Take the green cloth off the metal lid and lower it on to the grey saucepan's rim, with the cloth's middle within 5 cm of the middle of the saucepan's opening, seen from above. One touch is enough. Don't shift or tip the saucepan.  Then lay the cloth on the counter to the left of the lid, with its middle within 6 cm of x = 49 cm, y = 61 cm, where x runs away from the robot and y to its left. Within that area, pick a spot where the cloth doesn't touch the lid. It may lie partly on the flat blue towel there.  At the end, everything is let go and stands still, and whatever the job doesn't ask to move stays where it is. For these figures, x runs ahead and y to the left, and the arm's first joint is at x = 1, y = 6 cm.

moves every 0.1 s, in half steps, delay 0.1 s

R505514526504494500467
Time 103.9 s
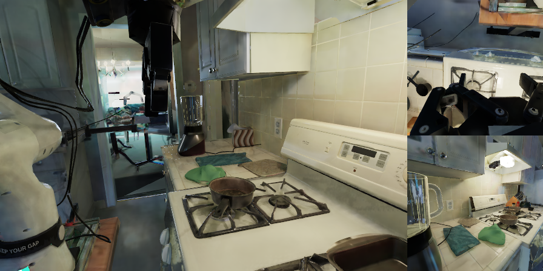C512 R478511329495597478467519592083e363449356

R511528552508490498467
R515534568511488499469
R519540579512484497478
R521544585514484496487
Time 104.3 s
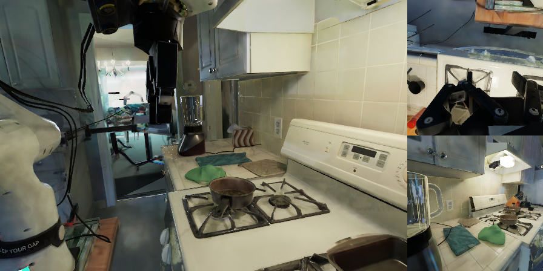C512 R479515335495598481463516592059e363449355

R523546589514484496500
R519536570512488497500
R517536571512486497500
R520538577514486496500
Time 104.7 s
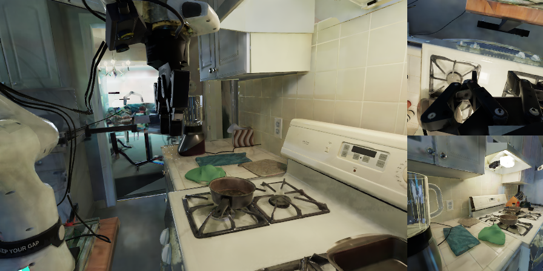C512 R482521346496599486456511589050e364448354

R522542587514484498500
R519534570512486497500
R519536570513486499500
R521538574514484498500
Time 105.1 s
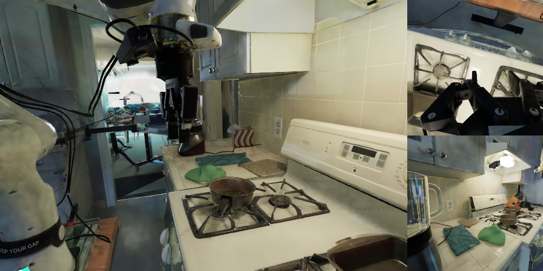C512 R484526357498600491451507587050e367448353

R523542584516482497500
R518534569512484497500
R520536572512484497500
R521536576513484499500
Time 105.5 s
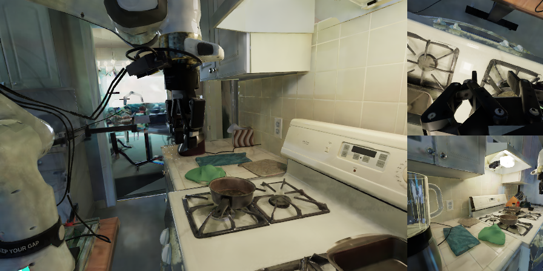C512 R486532367499600496445502584050e370447352

R524540586514482498500
R521534570513484499500
R522536571513484499500
R523536575514484498500
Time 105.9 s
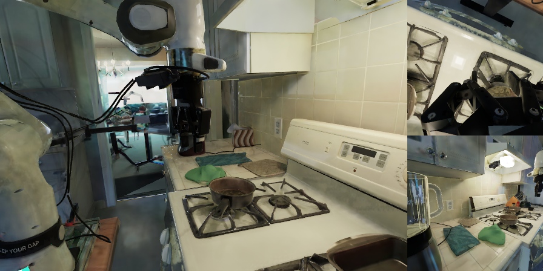C512 R489537378499600501439498580050e375445352

R527540584516482497500
R523532569513484499500
R524534572513484499500
R528534575513484499500
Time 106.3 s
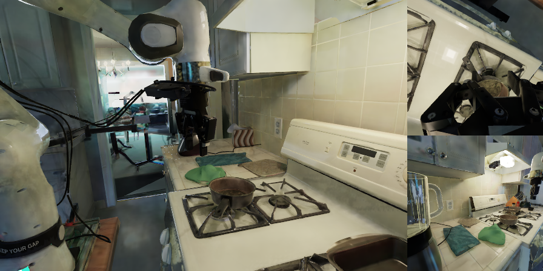C512 R491542388499600507434494575050e380444353

R533536586514482498500
R530528570513484499500
R533528573513484499500
R538528577514484498500
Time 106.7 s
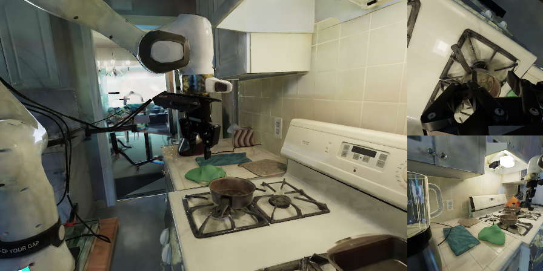C512 R494548399499599513429490570050e387443355

R542530587514482498500
R537526571512484497500
R540528574513484499500
R542528578513484499500
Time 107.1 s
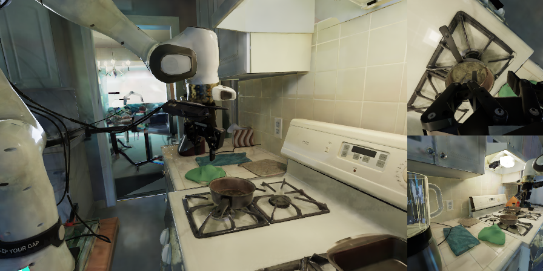C512 R497552409498598518424487564050e395442359

R546530587514482498500
R541524571512486497500
R545526574512486497500
R546526578512486497500
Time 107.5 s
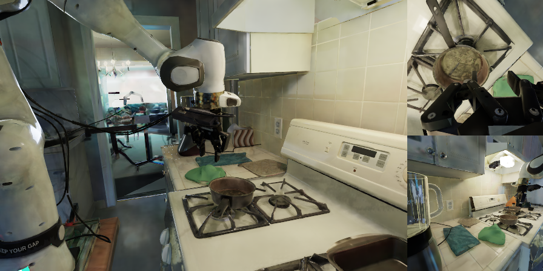C512 R501557420497597523420484558050e403443364

R551528587513484499500
R544524572510488498500
R548526577505490498500
R552528580504494498500
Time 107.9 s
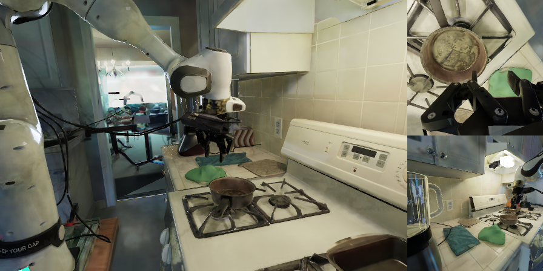C512 R506561429496596527417482552050e410444369

R554528590504496498500
R547522575
R551526578
R553526582
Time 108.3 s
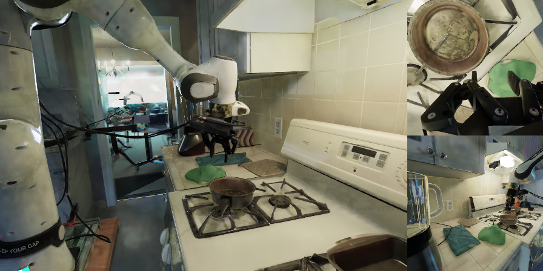C512 R510565440495596528415482550050e418447376

R557524586
R550520576
R548520571
R543516562
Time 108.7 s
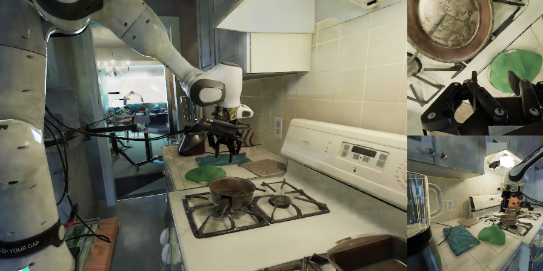C512 R516568449495596528415482549050e425451382

R541512556
R537510551
R532508545
R526506539
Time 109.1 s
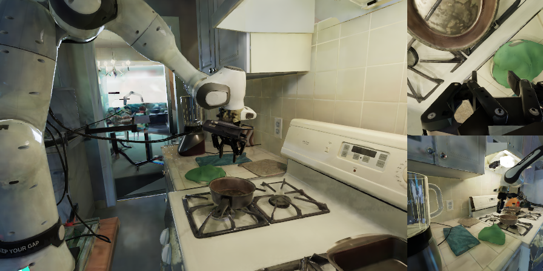C512 R520571455496596528415482549050e429454386

R522504534
R521502532
R519502531
R519502531
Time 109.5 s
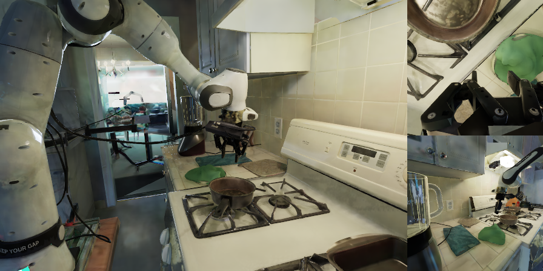C512 R522572459496596528415482549050e432456388

R514500526
R512498521
R509498516
R506496513
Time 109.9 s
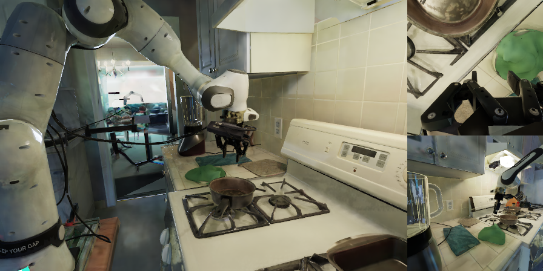C512 R524573461496596528415482549050e433457390

R505496511
R505496511
R505496511
R505496511
R505496511
R505496511
R502496510
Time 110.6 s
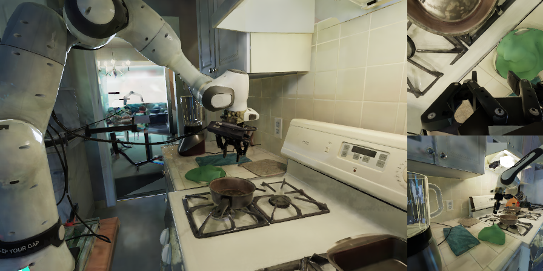C512 R524572461496596528415482550050e433458390

R501498506
R500498504
R498500501
hold
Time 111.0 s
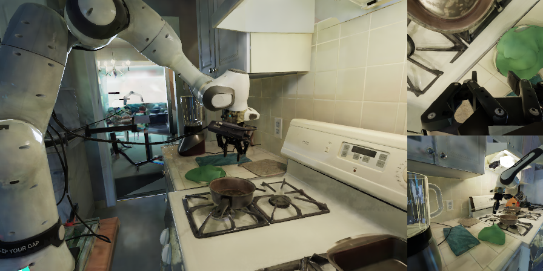C512 R525572462496596529416482550050e434458390

hold
hold
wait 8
R488512508496488506500
R477524513492474510500
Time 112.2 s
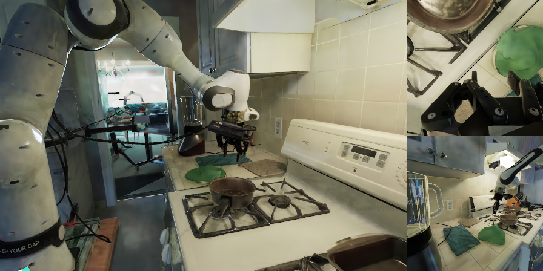C512 R524572462495596529416481550050e434458390

R472536520489462514500
R472546521487454515500
R476554520484452514500
R479556516484450514500
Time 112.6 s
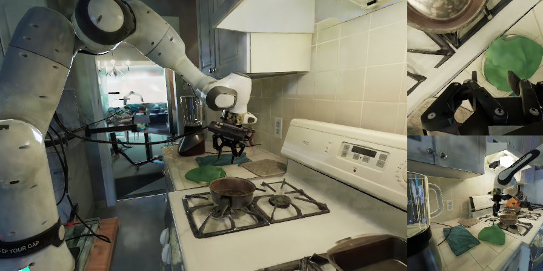C512 R518576465483596523411475538050e437461393

R484556514484450514500
R489554509486454513500
R498542505489462509500
R503538503492472506500
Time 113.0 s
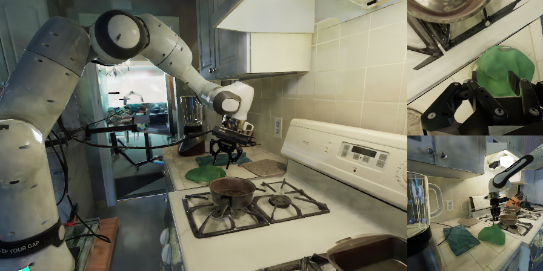C512 R512583468470595512408468521050e442468398

R504532500495478502500
R505528498496482500500
R503524497496484500500
R502522495496484500500
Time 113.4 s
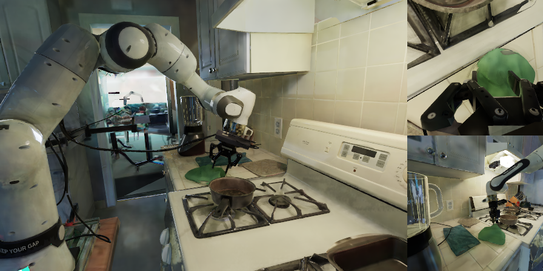C512 R511588469466594508407466515050e445473401

R502522495496486500500
R502522495497486499500
R504520494497486497500
R506514493497488497500
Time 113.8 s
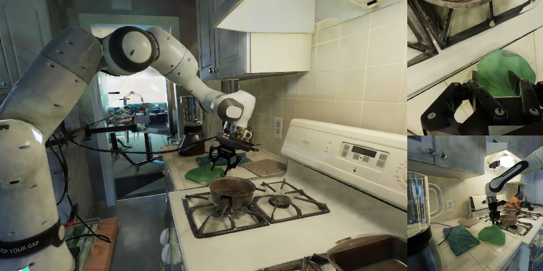C512 R510590469465593506407464512050e446475402

R506508493497490497500
R508506494498492496500
R508504494498492496500
R507504492498492496500
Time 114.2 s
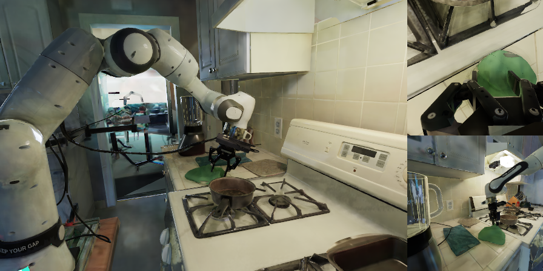C512 R510591469464593505407464511050e447475402

R507504492498492496500
R507504492498492496500
R507504492498492496500
R507504492498492496500
R506504495498494496500
R505504498
R504504498
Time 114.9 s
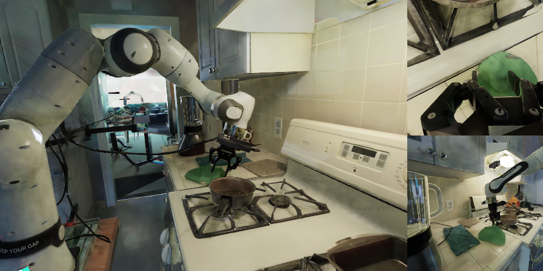C512 R511591469465594503407465509050e447475402

R504504500
R504502500
R504502500
R503502501
R503502501
R502504499
R502504499
R502504499
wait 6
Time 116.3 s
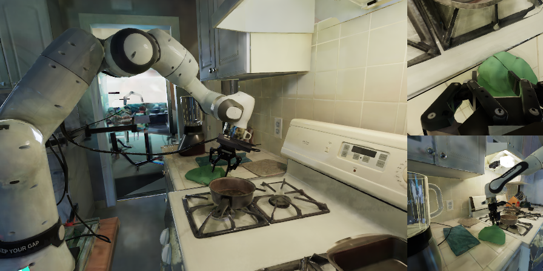C512 R511591468466594503407465508050e447476402

hold
hold
hold
hold
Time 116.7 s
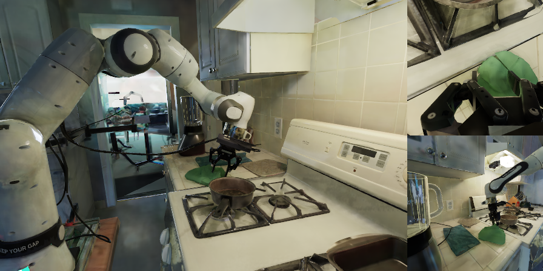C512 R511591468466594503407465508050e447476402

hold
hold
hold
hold
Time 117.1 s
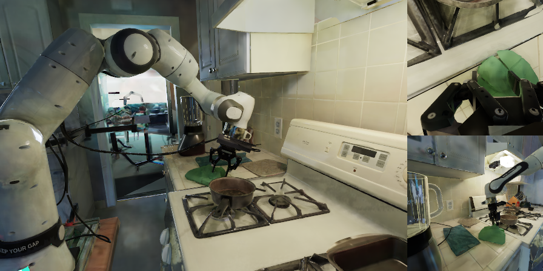C512 R511592468466594503406466508050e447476402

hold
hold
hold
hold
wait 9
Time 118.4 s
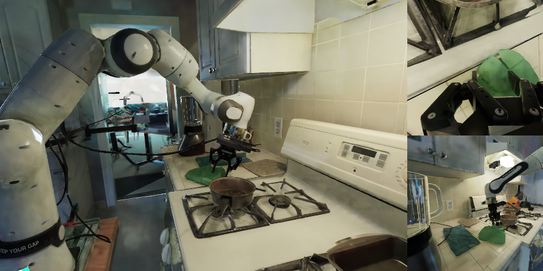C512 R511592469466594503406466508050e447476402

hold
hold
hold
hold
